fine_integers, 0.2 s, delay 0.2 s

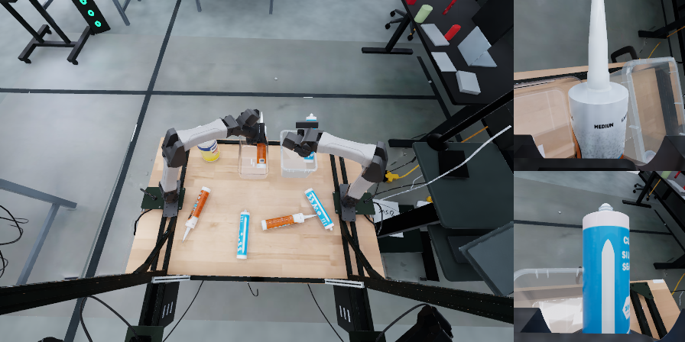R 239 -237 218, 77 -32 -54, -19 -94 29, 43. L 253 -4 173, 30 -57 -76, -19 -82 54, 43. Camera -291 23 1052, 41 0 -91, 2 -100 2
23856,-23692,21754,24881,-475,12587,4333,25334,-432,17348,24974,-1257,4707,4340

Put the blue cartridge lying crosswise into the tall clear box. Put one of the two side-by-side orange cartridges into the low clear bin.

23595,-23495,11169,24992,-492,12226,3249,25533,-467,9721,24994,-1301,4686,3272
